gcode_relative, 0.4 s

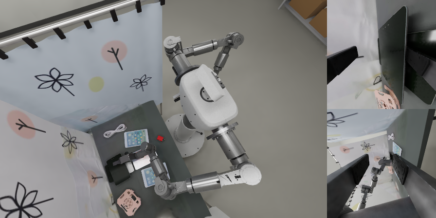R 58 -193 212, 99 8 -14, -15 18 -97, 45. L 643 49 73, 85 -11 -51, -50 6 -86, 94. Camera 346 200 1302, -14 -31 -94, -90 43 0

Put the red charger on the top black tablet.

T1 G91 G1 X0.0 Y0.0 Z0.0 A0.0 B0.0 C0.0 S45.0
T2 G91 G1 X-47.5 Y6.8 Z28.6 A-0.1 B0.3 C-0.2 S94.0
